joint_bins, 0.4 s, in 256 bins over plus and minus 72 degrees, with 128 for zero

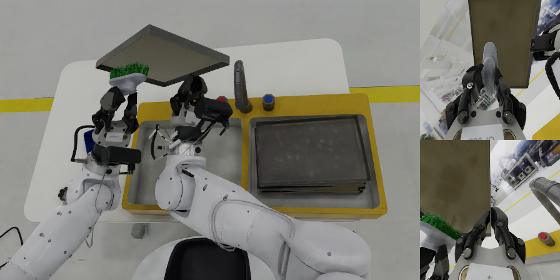R joints -54 -77 10 -68 12 10 -73, 557 -56 310, 96 -7 28, 17 -66 -73, 2. L joints 82 -79 -61 -71 125 39 37, 497 71 350, 70 -44 56, 18 -65 -74, 22. Camera 145 -211 867, 42 17 -89, 4 -98 -17

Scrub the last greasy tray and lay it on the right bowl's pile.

116 128 138 112 133 141 134 0 146 136 124 109 125 125 129 0
